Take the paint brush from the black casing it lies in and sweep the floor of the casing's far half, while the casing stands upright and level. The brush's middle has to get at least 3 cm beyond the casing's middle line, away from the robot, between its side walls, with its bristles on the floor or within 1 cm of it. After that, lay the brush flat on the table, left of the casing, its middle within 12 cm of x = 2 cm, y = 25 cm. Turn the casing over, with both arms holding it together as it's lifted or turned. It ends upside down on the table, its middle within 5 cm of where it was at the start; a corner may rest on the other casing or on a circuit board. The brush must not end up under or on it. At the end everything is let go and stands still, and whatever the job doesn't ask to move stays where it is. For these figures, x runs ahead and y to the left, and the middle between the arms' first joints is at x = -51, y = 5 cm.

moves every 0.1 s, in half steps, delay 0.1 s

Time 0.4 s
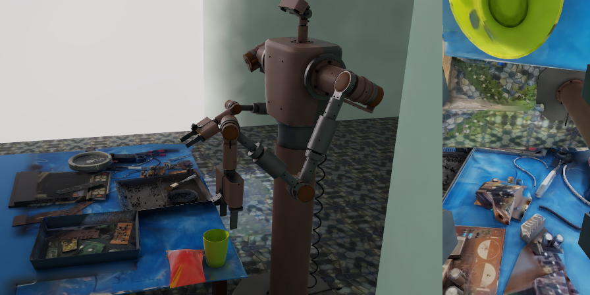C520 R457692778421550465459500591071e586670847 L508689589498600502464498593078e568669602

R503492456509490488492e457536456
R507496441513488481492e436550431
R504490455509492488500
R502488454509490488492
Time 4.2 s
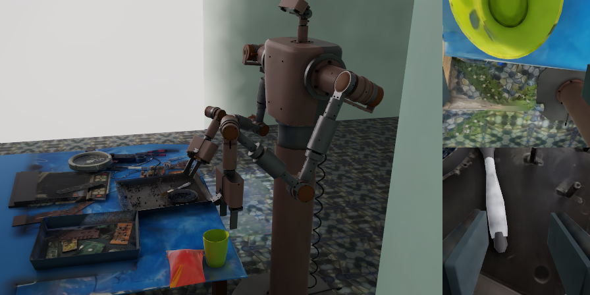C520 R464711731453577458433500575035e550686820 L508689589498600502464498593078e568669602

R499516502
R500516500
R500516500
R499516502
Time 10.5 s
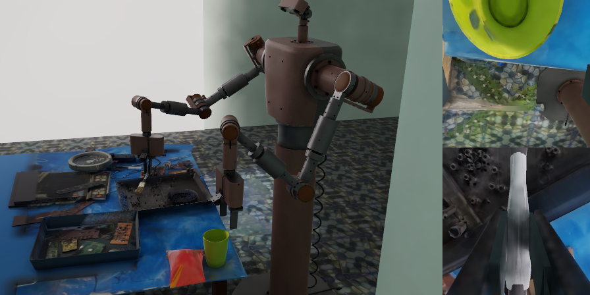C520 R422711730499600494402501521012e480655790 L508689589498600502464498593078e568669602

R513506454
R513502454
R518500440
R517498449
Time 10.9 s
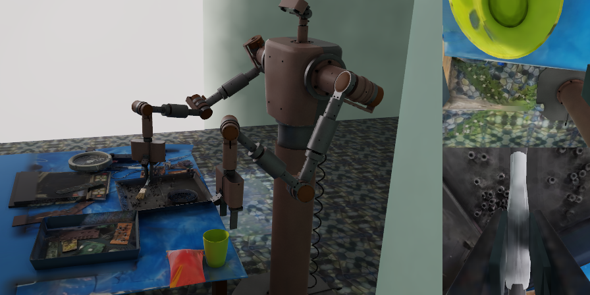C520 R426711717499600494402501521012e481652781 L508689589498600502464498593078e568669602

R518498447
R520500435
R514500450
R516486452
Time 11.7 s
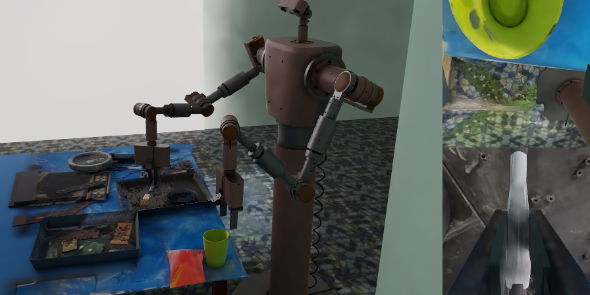C520 R432705700500600495402501521012e483645768 L508689589498600502464498593078e568669602

R506448489
R500484494
hold
hold
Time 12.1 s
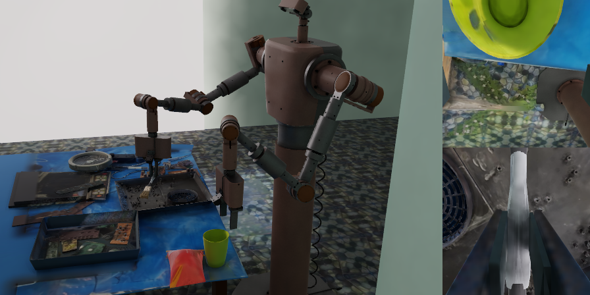C520 R433698698499600494402500520012e483643766 L508689589498600502464498593078e568669602

hold
R520504480496498500500
R541510458491498501500
R535508462493498502500
R537508463493498502500
R545510453491500501500
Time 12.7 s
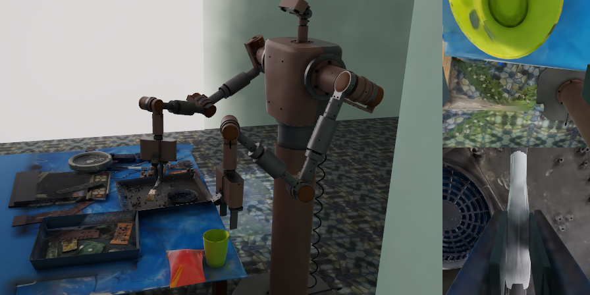C520 R440700691498599488402500520011e487646765 L508689589498600502464498593078e568669602

R549512448490498503500
R531506467493498502500
R533508468494498500500
R543508454491498501500e515510495
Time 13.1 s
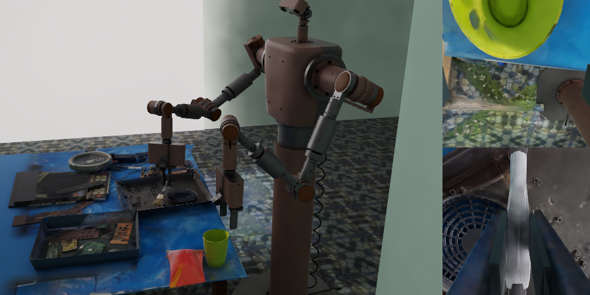C520 R449702681497598482402501519012e492650762 L508689589498600502464498593078e568669602

R549510450490498503500e516512497
R531508469495498502500
R533508468494498500500
R545508455491500501500
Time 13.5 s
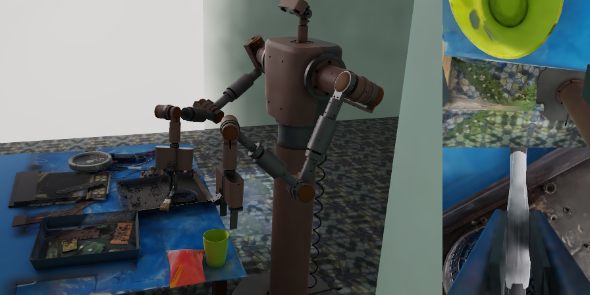C520 R455703674496597478402500519011e495652761 L508689589498600502464498593078e568669602

R551512449490498503500
R534506466493498502500e504502500
R531506469494500500500e500500500
R539510457492498504500
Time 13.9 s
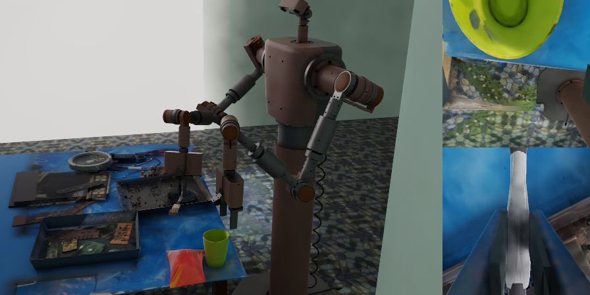C520 R464705665495596472402500518011e498654760 L508689589498600502464498593078e568669602

R549510448490498503500
R533506468
R527520474497496501500
R534532461493498502500
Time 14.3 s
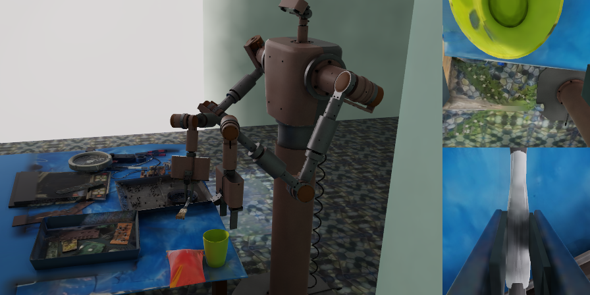C520 R473708656494594466402501517011e498653759 L508689589498600502464498593078e568669602

R531532467495498502500
R518534481
R506536489
R503534493
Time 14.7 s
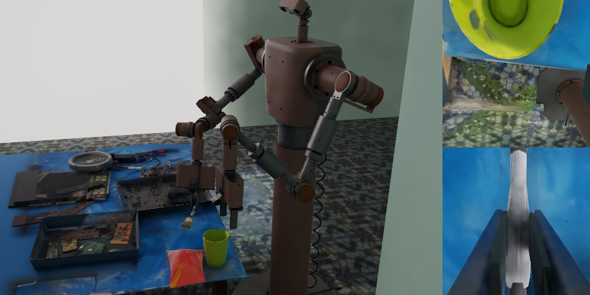C520 R476715651494593464401500517011e495651759 L508689589498600502464498593078e568669602

R502528494
R499518497e493494502
R501514498e496496500
R499514497e496498500
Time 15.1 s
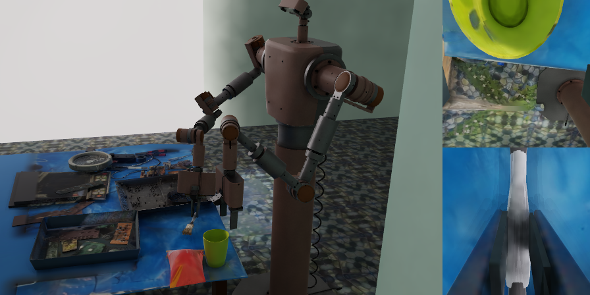C520 R477719650494593464401500517011e491647759 L508689589498600502464498593078e568669602

R501514498e496496500
R501514498e496496500
R501514498e494494500
R499514497
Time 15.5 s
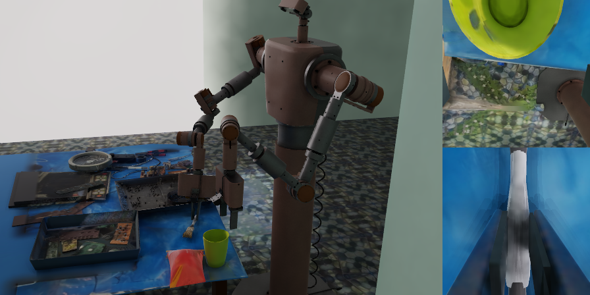C520 R477722650494593463401500517011e489645759 L508689589498600502464498593078e568669602

R499508497502500501523
R501504498502500501523
R501502498502500501508
hold
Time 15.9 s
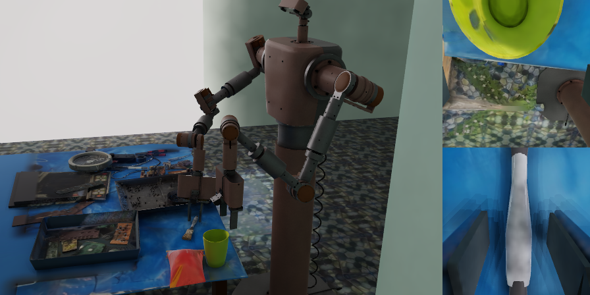C520 R477723650494593463401500517034e489645760 L508689589498600502464498593078e568669602

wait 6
R498478506500502500500
R495458513499502497500
R490428522497504497500
R484408532498508495500e483512534
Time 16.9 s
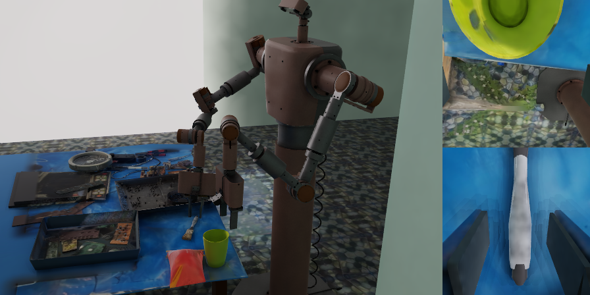C520 R476715653494593463402501519034e486645763 L508689589498600502464498593078e568669602

R474428542495512492500e497534542
R466458547492518486500
R463474548494516487500
R457488552496516488500e502534548
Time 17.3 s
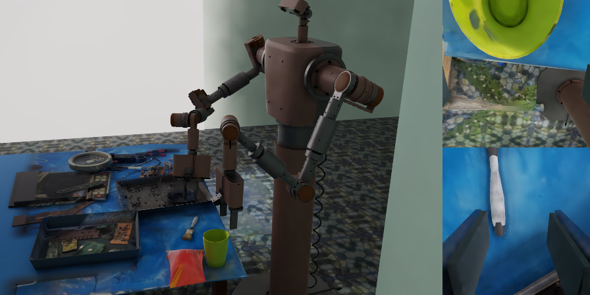C520 R470704662497592460405509528034e483650772 L508689589498600502464498593078e568669602

R459496553494518487500e510540548
R459498553492520486500
R456500554494518487500
R453502557494520487500
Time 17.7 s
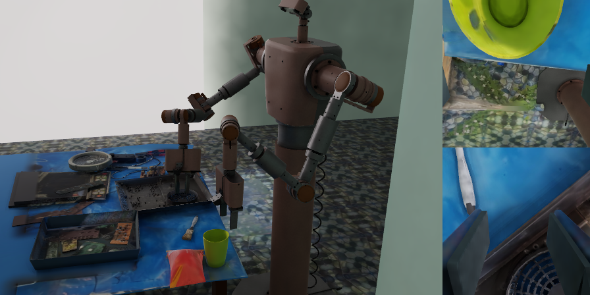C520 R460703674500590456411520541034e483656784 L508689589498600502464498593078e568669602

R456502554492520486500
R458502555492518486500e509524544
R456500556495518485500e511524540
R456500554495518485500
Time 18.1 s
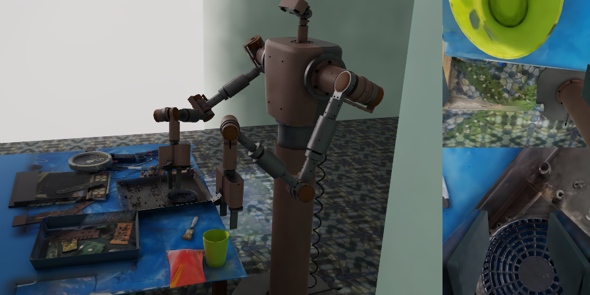C520 R453703684502588452419530550034e483659793 L508689589498600502464498593078e568669602

R457500552494520487495
R456502556492520486495
R458500555492518486500
R458502555494518487500
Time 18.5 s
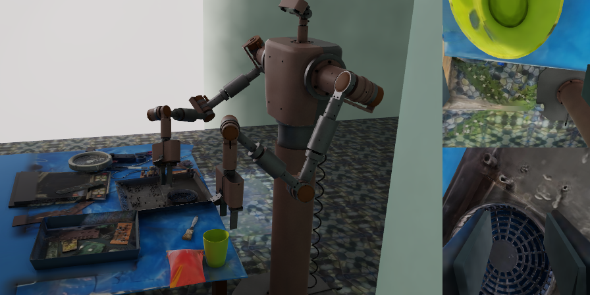C520 R444704695504585447430540559031e483661801 L508689589498600502464498593078e568669602

R456502556494518487500
R456500554494518487500
R456500554494520487500
R456500556495520485500
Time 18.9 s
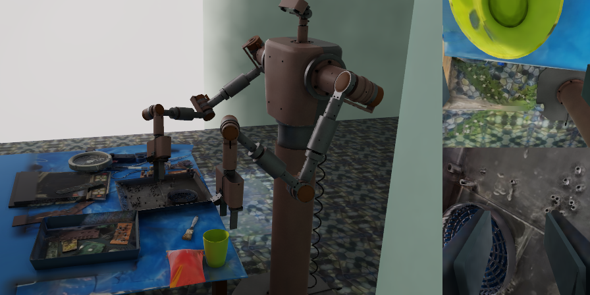C520 R435704706504582443442548566030e483662809 L508689589498600502464498593078e568669602

R456500554494518487500
R456504554494518487500e507506522
R456508554492518486500e508506520
R456508554492518486500
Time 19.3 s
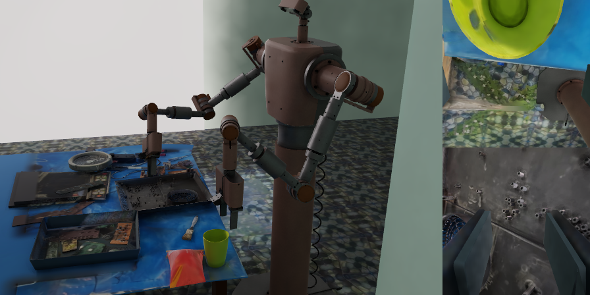C520 R425705718504579439458557571030e484663815 L508689589498600502464498593078e568669602

R456514554496516488500
R460518551495514490500
R465516542496512492500
R473510533496510494500
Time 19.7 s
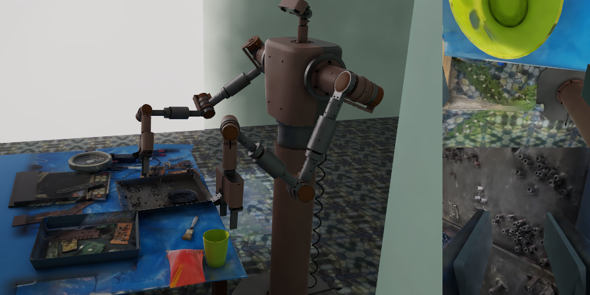C520 R418708727504577437468561573030e484662818 L508689589498600502464498593078e568669602

R479510527498508495500
R482508521497506497500
R485506518497504497500
R488504515
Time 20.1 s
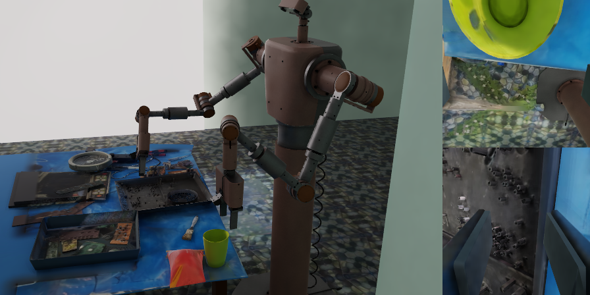C520 R414710732503576435473563573030e483662820 L508689589498600502464498593078e568669602

R490504511499504497500
R490504509
R492504510
R491502512499504497500
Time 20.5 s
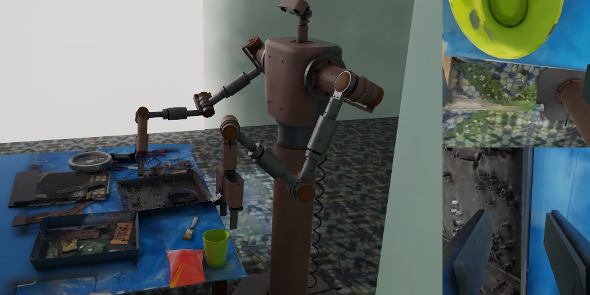C520 R412712734503576435475564573030e483662820 L508689589498600502464498593078e568669602

R493502508
R494500504
hold
hold
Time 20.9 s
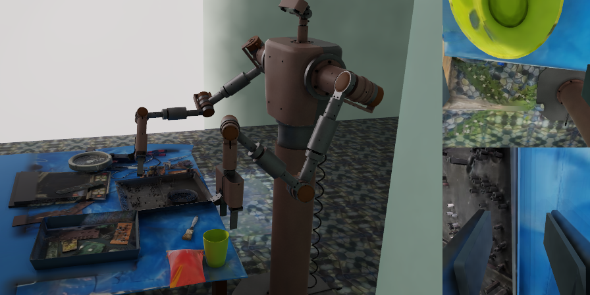C520 R411712736503575434477564573030e483661821 L508689589498600502464498593078e568669602

hold
hold
L499490502502500501483
L498482506502500501483
L495478507501500503476
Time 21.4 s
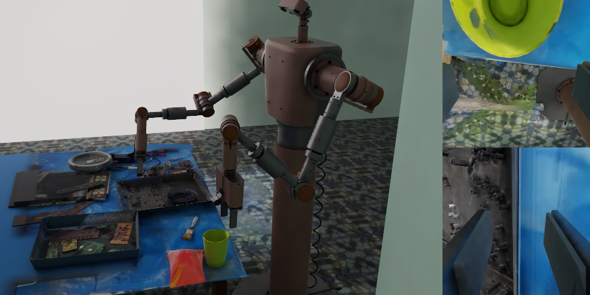C520 R411712735503575434477565573030e483661821 L508688589498600502464497593063e567668602

L495476507503500503480
L498476506504500501476
L498476506504500501480
L496486505501500503493
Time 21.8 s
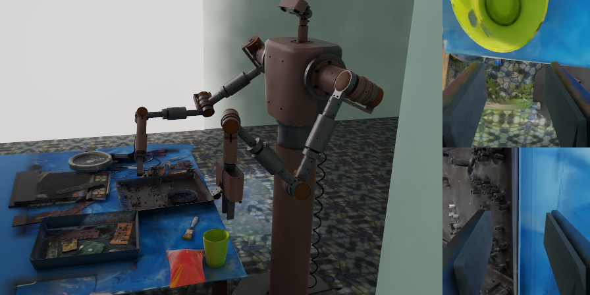C520 R411712736503575434477565573030e483661821 L508683590497600505464495593028e565667603

L497496501
hold
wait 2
L495502502e498498499
L476506512501504503500e496496500
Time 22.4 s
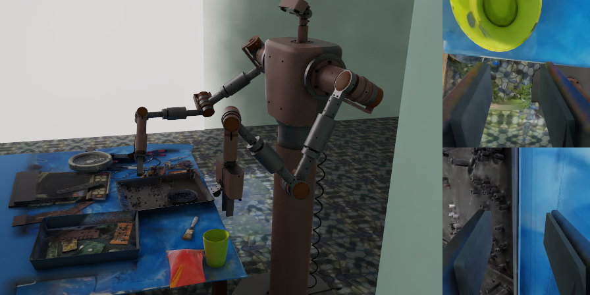C520 R411712736503575434477565573030e483661821 L507682590496600505464494593027e564666603

L454512526504508506500e492494499
L434518540507510509500e489492500
L420524554511512510500e485490499
L408528570514514514500e483488500
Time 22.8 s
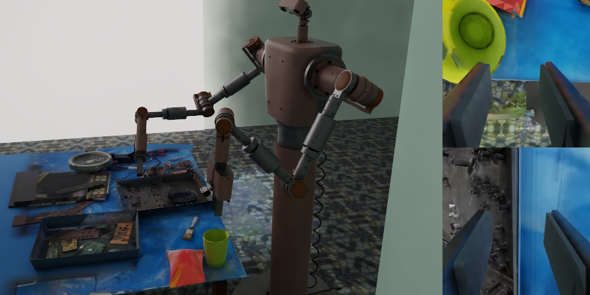C520 R411712736503575434477565573030e483661821 L494686598490599510471487595027e562665603

L402532585516514514500e480488501
L402534596519512513500e478486501
L403536605521510512500e477484500
L410538611524508511500e476482502
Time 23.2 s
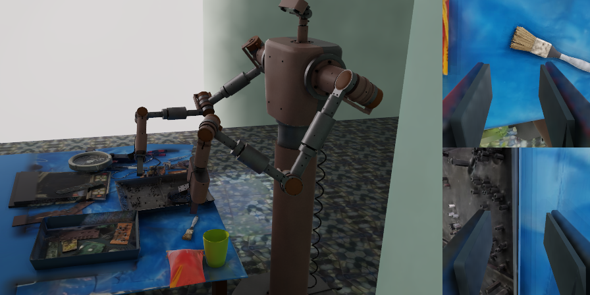C520 R411712736503575434477565573030e483661821 L470694621480594528483469593027e558662603

L415538614524504511500e476482502
L425540611524500509500e476482502
L432538603523498506500e476482502
L438536592523496506500e476482502
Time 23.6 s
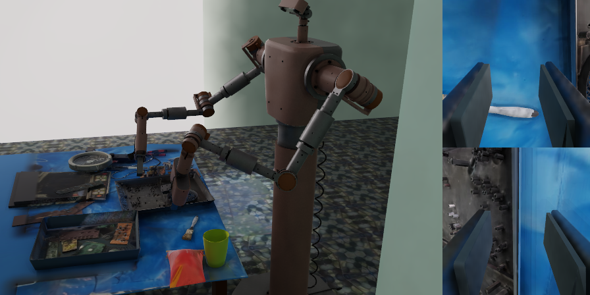C520 R411712736503575434477565573030e483661821 L456701641474587542485453587027e553659603

L445536580522492504500e480482503
L452536565518490503500e480484501
L460532551515488501500e484486503
L465526538512488502500e487488501
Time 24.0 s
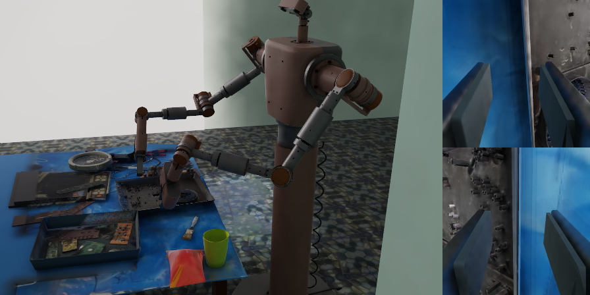C520 R411712736503575434477565573030e483661821 L445707656468579552480441578027e550656604

L473522526510490502500e489490500
L481518516508494501500e493492502
L488512508e495496502
L495504502e497498501
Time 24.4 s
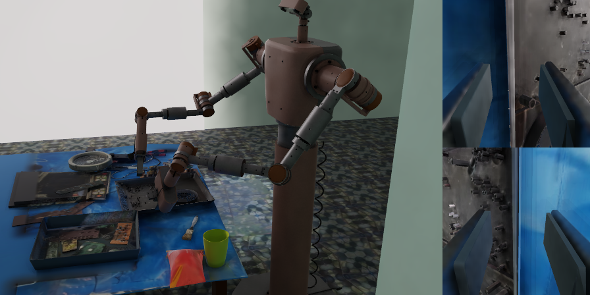C520 R411712736503575434477565573030e483661821 L440711660465576555477436574027e548654604

hold
hold
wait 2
R501504496 L499504504
R500508494 L498508506
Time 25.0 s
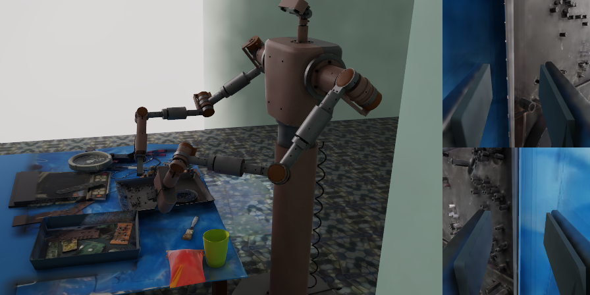C520 R411712736503575434477565573030e483661821 L440711660465576555477436573027e547654605

R502512490 L495514509
R501518485 L494518511
R502518484 L494520511
R501518485 L494518511e491492501
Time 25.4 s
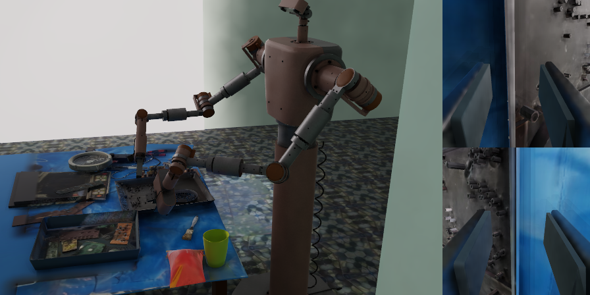C520 R411715733503575434478565573030e483662819 L439715662465576555478436574027e546653606

R500516487 L493516512e490488498
R500516487 L494516511
R500516487 L493516508
R500516487 L494514511
